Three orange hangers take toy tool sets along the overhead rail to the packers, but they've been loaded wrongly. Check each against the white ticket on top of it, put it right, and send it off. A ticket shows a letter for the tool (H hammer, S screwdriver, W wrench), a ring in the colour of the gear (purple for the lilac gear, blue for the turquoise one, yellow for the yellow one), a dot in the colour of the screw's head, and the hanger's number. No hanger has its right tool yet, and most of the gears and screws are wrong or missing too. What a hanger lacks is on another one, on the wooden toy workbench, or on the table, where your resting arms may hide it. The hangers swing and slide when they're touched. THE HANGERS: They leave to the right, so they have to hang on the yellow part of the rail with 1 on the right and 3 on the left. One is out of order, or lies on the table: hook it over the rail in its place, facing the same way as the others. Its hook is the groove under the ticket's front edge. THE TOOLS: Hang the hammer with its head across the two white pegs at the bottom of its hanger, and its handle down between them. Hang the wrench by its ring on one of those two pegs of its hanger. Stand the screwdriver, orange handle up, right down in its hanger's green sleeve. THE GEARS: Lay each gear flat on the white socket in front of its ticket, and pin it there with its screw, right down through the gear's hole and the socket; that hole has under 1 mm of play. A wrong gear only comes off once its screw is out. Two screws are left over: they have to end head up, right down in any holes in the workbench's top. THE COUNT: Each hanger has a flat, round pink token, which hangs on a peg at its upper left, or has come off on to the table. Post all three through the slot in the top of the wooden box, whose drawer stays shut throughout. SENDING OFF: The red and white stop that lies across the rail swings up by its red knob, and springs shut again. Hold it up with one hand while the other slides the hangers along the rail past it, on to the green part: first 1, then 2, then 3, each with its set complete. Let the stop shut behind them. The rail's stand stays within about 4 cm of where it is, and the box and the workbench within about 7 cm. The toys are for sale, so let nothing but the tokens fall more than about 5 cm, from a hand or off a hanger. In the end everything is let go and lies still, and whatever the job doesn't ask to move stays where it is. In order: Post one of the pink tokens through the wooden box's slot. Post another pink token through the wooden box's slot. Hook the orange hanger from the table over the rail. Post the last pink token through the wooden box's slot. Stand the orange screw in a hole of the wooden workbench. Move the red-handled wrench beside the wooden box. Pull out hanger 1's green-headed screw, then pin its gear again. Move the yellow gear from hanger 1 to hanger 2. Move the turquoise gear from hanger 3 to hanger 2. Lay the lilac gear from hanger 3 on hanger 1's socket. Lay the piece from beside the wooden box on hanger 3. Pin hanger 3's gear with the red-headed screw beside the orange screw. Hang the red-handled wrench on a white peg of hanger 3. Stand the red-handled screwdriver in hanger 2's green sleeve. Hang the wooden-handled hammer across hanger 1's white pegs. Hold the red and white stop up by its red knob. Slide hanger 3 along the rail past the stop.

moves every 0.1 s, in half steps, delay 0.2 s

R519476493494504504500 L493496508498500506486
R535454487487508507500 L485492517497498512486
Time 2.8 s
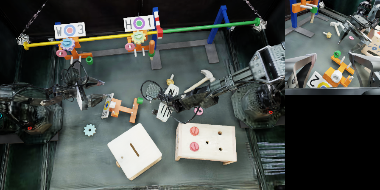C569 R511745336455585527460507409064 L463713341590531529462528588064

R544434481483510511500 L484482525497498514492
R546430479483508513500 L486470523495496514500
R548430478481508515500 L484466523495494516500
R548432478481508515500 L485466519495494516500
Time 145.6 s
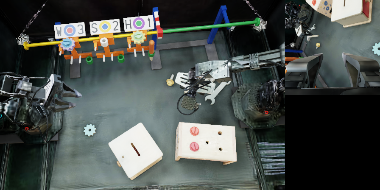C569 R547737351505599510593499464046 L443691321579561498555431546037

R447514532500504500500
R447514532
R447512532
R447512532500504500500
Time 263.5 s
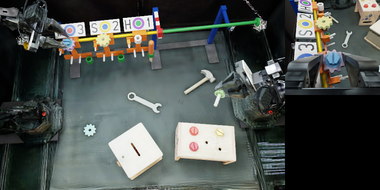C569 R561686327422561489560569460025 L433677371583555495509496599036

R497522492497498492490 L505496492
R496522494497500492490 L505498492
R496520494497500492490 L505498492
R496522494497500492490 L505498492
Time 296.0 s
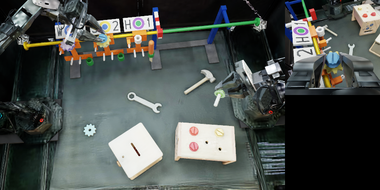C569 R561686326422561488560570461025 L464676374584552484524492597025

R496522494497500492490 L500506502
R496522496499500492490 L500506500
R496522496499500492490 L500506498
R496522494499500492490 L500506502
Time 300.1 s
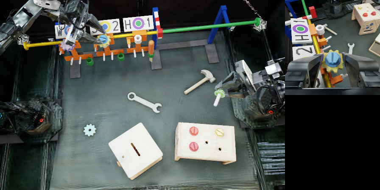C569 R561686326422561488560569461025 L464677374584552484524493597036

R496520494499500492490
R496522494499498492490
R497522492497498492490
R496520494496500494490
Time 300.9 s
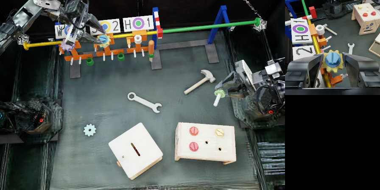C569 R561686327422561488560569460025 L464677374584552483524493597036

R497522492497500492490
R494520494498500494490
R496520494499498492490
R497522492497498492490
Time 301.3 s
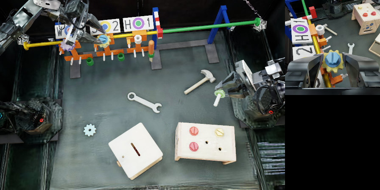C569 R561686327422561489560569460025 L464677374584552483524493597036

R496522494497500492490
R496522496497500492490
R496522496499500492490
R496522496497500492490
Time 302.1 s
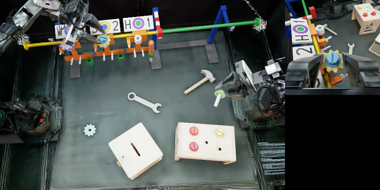C569 R561686326422561488560569461025 L464677374584552483524493597036

R497522492499500492490
R497522492499498492490
R496520494496500494490
R496522494497500492490
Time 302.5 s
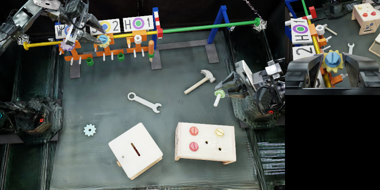C569 R561686326422561488560569460025 L464677374584552483524493597036

R496520494497500492490
R496522496497500492490
R496522496499500492490
R496522496499500492490
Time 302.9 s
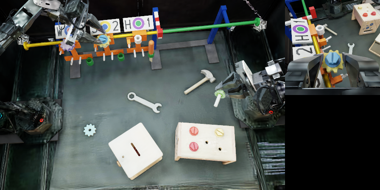C569 R561686326422561488560569460025 L464677374584552484524493597036

R496520494497500492490
R496520494497500492490
R494522494499500492490
R496522494499498492490
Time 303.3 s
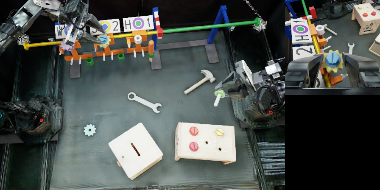C569 R561686326422561488560569460025 L464677374584552484524493597036

R496522494499498492490
R496522494497500492490
R496522494497500492490
R496522494497500492490
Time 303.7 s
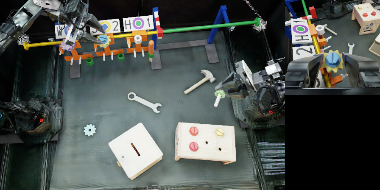C569 R561686326422561488560569461025 L464677374584552484524493597036

R496522496499500492490 L486480503500500500527
R496522496499500492490 L469460508500500500527
R496522496499500492490 L469460510502498500515
R496522494497500492490 L475476512
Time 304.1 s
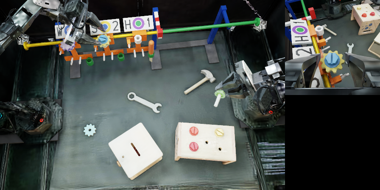C569 R561686326422561488560569461025 L463674374583552482525493597061

R496522494497500492490 L479482506504500502500
R496522494497500492490 L478478504506502504500
R494520496498500494490 L476486500517504513500
R496520496499500492490 L474494496526506524500
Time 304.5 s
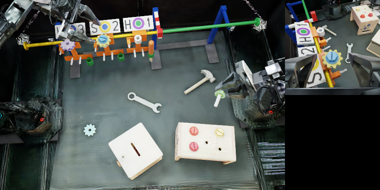C569 R561686326422561487561569460025 L459670375583553483526491596062

R496520496499500492490 L477500490532510528500
R496518496498500494490 L483502487534512529500
R496518496 L485504487534512529500
R496518496 L483506491534510529500
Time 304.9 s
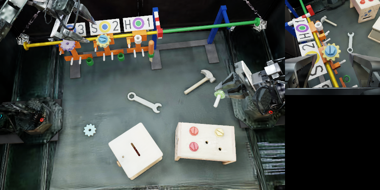C569 R561686326422562487561569460025 L455669373573568489533479592062

R498516498498500494490 L481506493534510529500
R498516498498500494490 L481506493536510531500
R498516498498502494490 L481504493536510531500
R498518496498500494490 L479504490534510531500
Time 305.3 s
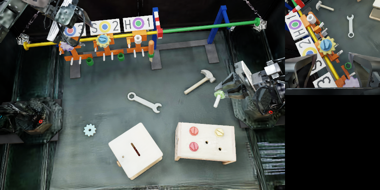C569 R560686326422562487561569460025 L451670371559581500545468584062

R498516496498500494490 L477506492534512531500
R496516496 L479508490532512530500
R498518496500500494490 L477508492532512530500
R496516494 L477508492534512533500
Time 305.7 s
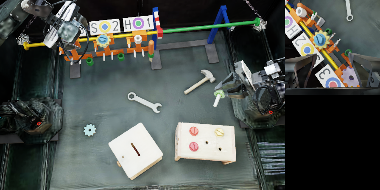C569 R560686326422562488561569460025 L447671368544589513558461572062

R497516492498498494490 L476510494534514533500
R498518494498498494490 L476514496532514532500
R496516496498500494490 L474514498532514532500
R496516498 L474512498534512533500
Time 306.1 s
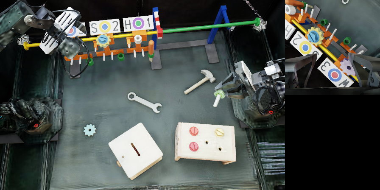C569 R560686326422562488561569460025 L444670366530591528571459557062

R498516496 L476510498534512533500
R498516496 L478508498536512531500
R498516496 L478508498536512531500
R498516496498498494490 L478508498536512531500
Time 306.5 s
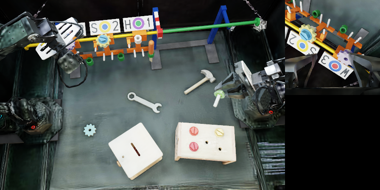C569 R560686326422562488560569460025 L440670365518588543583462542062

R498516496 L476508498536510533500
R496516498 L478508500538510533500
R498516496498500494490 L480508498538510533500
R496514496 L482508499538512533500
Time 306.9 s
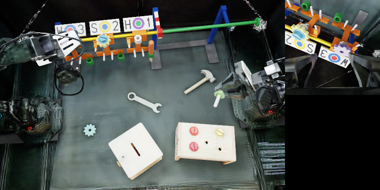C569 R560686326422562487561569460025 L436671364508580560591470528062

R498516496 L482506499538512533500
R498516496 L484504499538510533500
R498516496 L486504501540510533500
R498516496498500494490 L488504501540510531500
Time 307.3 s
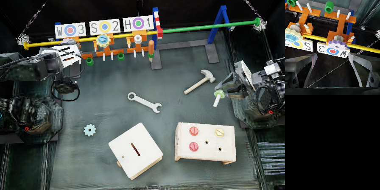C569 R560686326422562488561569460025 L433671362500567574597483515062

R498516496498500494490 L493510510532508522500
R498516496498500494490 L497514516521504516500
R498516496 L499516518515502511500
R498516494498500494490 L499516518513502509500
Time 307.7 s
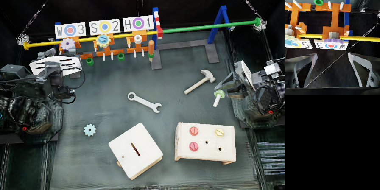C569 R560686326422562488561569460025 L431672362497554584600494508062

R498516494498500494490 L499514518512500507500
R498516494498498494490 L498514520512500507500
R498516494498498494490 L497514520512500507500
R496514496 L497508516510498505500
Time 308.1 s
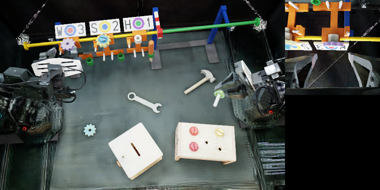C569 R560686326422562488561569460025 L431675364497551586600497505062

R496514496 L499504510508498503500
R498516496 L499502508506498504500
R496516496 L499502508506498504500
R496516498 L499502508506498504500
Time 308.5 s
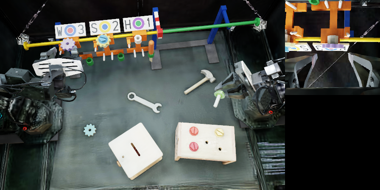C569 R560686326422562487561569460025 L431676365497549587600497505062

R498516498498502494490 L499500508506498504500
R498516498498500494490 L499502508506498504500
R498516496 L499502508506498504500
R498516496 L499502508506498504500
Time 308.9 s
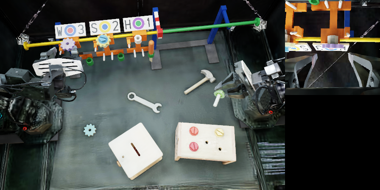C569 R560686326422562488561569460025 L431676365497549587600497505062

R498516496 L499502508506498504500
R498516496 L499502508506498504500
R498518496 L499502508506498504500
R498516496 L499502508506498504500
R496516496498502494490 L499502508506500504500
R498516496 L499502508506500504500
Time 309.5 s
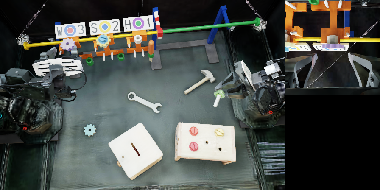C569 R560686326422562488561569460025 L431676365497549587600497505062

R498516494 L501502508506498504500
R498516494498498494490 L500500506506498502500
R496514496 L502500506506498504500
R498516496 L499502508506498504500
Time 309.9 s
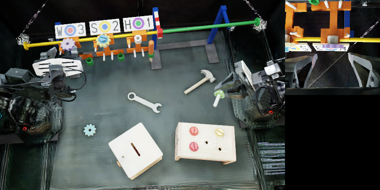C569 R560686326422562488561569460025 L431676365497549587600497505062

R496516498 L501502508506498504500
R496516496 L500500506506498504500
R498516496 L499500508506498504500
R496514496 L501502508506498504500
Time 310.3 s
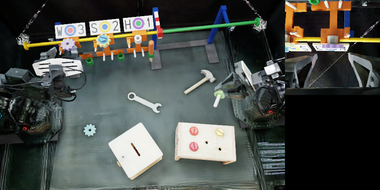C569 R560686326422562488561569460025 L431676365497549587600497505062

R498516498 L501500508506498504500
R496516496 L499500508506498504500
R496516496 L500500506506498504500
R496516496 L503508516505496508500
R498516496 L506516527507494511500
R498518496 L506518533507494509500
R496516496 L502516532507498509500
R496514496 L500514528506498506500
R498516496 L500510520506500506500
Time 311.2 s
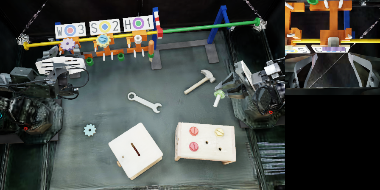C569 R560686326422562488561569460025 L431678369494548587600499508062

R496516496 L498510520505500508500
R498516496498500494490 L498510520505500508500
R498516496498500494490 L498508522506500506500
R498516496 L498512522506500506500
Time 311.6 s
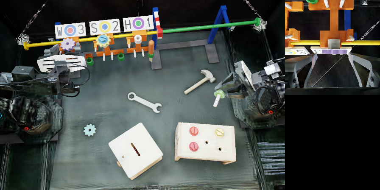C569 R560686326422562488561569460025 L431679371494548587600499508062

R496516496 L498510520506500506500
R498514496 L499506516506500506500
R498516496498500494490 L499504510504498506500
R498516494498500494490 L497504508503498508500
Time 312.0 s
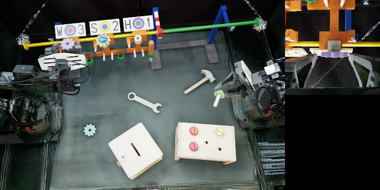C569 R560686326422562488561569460025 L431680373494548587600499507062

R496514494 L497504508504498506500
R498516494498498494490 L497504508506500506500
R496516494498498494490 L499502508506500506500
R498518496 L499502508504500506500
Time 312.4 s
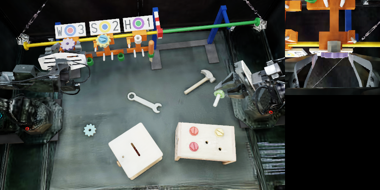C569 R560686326422562488561569460025 L431680373494548587600499507062

R498516496 L499502508504498506500
R498516496498500494490 L499502508504498506500
R496516496 L500502506504498506500
R496516498 L500502506506500504500
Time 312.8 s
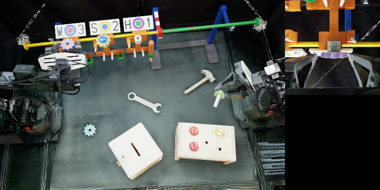C569 R560686326422562487561569460025 L431681373494548587600500508062

R496516498 L500502506506500504500
R498514498 L500502506504500506500
R496516496 L500500506504500506500
R498516496 L500502506504500504500
R496516496 L499502508506500504500
R498516496 L499500508506498504500
R496516496 L500500506504498504500
R496516496 L498500506504498504500
R498516496 L500502506504500504500
R498516496 L502500506504500504500
R498516496 L500502506506500506500
R498516496 L500502506504498504500
R498516496 L500500506504498504500
R498516496 L502500506506500504500
R496516496 L497500508506498506500
R498516496498500494490 L497498510504498506500
R498514496 L499498508504500504500
R496514496 L499498508504500504500
R498516496 L499496508506500504500
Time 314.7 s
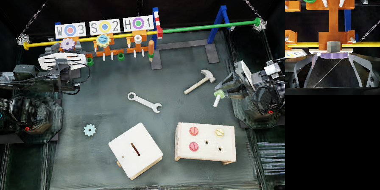C569 R560686326422562488561569460025 L431681374493548587600500508062

R496516496 L499498508504498504500
R496514496 L500500506504498504500
R496516496 L499498508504500504500
R498516496 L502498506506500504500
R498516496 L499498508504500504500
R498516496 L499498508
R498516496498500494490 L499498508504498504500
R498516496 L500498506506498504500
R496516496 L500500506504498504500
R496514494 L501500508504500504500
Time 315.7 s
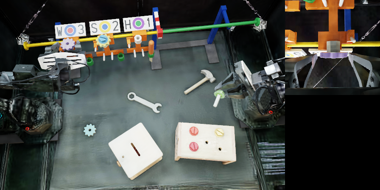C569 R560686326422562488561569460025 L431680374493548587600500507062

R498516494 L502500506
R498516494 L502500506506500504500
R498516494 L502498506506498504500
R498516494 L502498506506500504500
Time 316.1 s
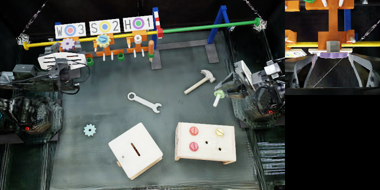C569 R560686326422562488561569460025 L431680374493548587600500507062

R498516494 L502500506
R496514494 L502498506
R498516494 L502500506504500504500
R496514494 L502500506504500504500
R496516494 L502500506
R498516494 L501498508
R496514494 L499500508504498504500
R498516496 L502498506504498504500
R498516496 L500498506504498504460
R496514494 L502498506506500504460
R498516494 L504498506506500504460
R498516496 L502498506506500502460
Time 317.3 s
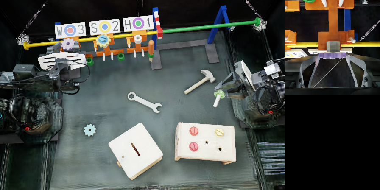C569 R560686326422562488561569460025 L431680374493548587600500507050

R496516494 L502498506504500504460
R496514494 L499498508
R496514496 L502500506
R498516494 L502498506504500504490
R498518496498500494490 L500498506504498504490
R498516496 L502500506504500504490
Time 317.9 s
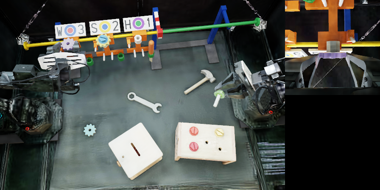C569 R560686326422562488561569460025 L431680374493548587600500507050

R498516496 L502498506506500504490
R498518494 L500498506506498502490
R498516494 L499500508504498504490
R498516494 L504498506
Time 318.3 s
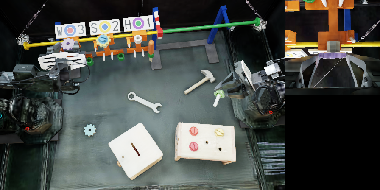C569 R560686326422562488560569459025 L431680374493548587600500507050

R498516494 L502498506506500504490
R498514494 L502498506
R496514494 L504498506506500504490
R496516494 L502498506504500504490
R498516494498498494490 L502498506
R498516496500498494490 L502500506
R496516496 L502500506504500504490
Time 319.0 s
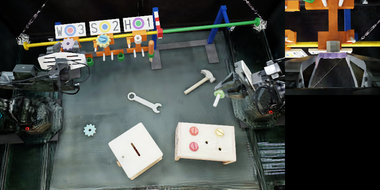C569 R560686326422562488561568460025 L431680374493548587600500507050

R498516496 L502500506504500504490
R498516496 L502498506506498504490
R496516496 L502498506506500504490
R496516496498500494490 L502500506504500504490
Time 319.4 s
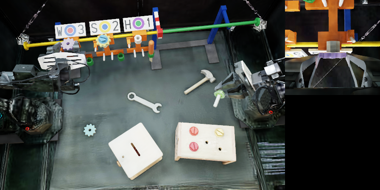C569 R560686326422562488561569460025 L431680374493548587600500507050

R498516494498500494490 L502498506
R498516494498500494490 L502498506
R498516494498498494490 L500498506506500504490
R498516494498498494490 L502498506506500504490
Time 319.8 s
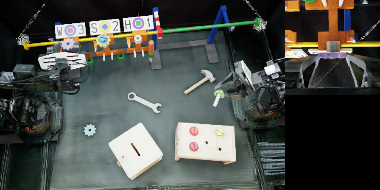C569 R560686327422562489560569460025 L431680374493548587600500507050

R498516494498500494490 L500498506
R496514496 L502500506504500504490
R496516494 L502500506504500504490
R496516494 L502500506504500504490
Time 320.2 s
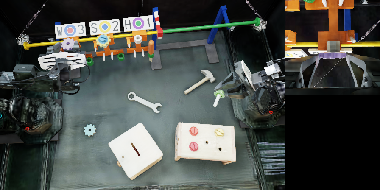C569 R560686326422562488561569460025 L431680374493548587600500507050

R498516494498498494490 L499486508
R498514494496498494490 L501476508506500504490
R496516496 L499474508
R498514498 L501478508
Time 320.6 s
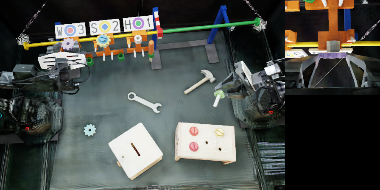C569 R561687326422562487561569461025 L431679374494548587600501507050

R496516496 L527470510506504502490
R496516494 L555462514506512502490
R498516496 L565460515508516501490
R496516494 L573470516508516501490
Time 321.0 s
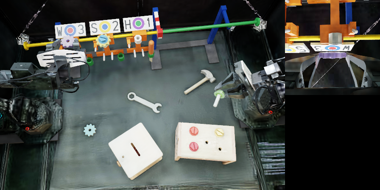C569 R560687326422562488561568460025 L435675374496548588600501504050

R496514494 L579480516508516503490
R496514494 L585482516508516503490
R496516494 L563486515508512503490
R496516494 L565488513508512505490
